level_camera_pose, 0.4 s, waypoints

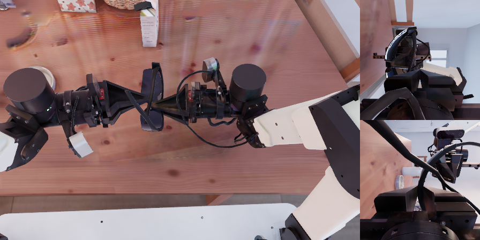R -1 562 265, -100 9 -3, -9 -100 0, 8. L -28 502 253, 98 0 18, 0 -100 -1, 0. Camera 725, 8 92 39, 100 -8 0
R500640316400509497491400500008 L493625313598500518500400499000

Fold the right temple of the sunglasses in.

R500640316400509497491400500000 L491622300598500518500400499000
